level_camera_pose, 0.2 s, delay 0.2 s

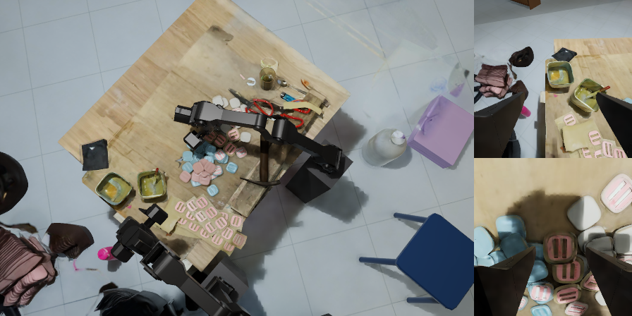R -120 1440 410, -3 100 4, 69 -1 73, 59. L -332 1217 61, -59 64 50, 66 2 75, 86. Camera 1491, -1 98 21, 100 1 0
R470860353497600504569499573059 L417804265441564550566502575086

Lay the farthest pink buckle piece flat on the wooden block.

R471863352502600502569498572059
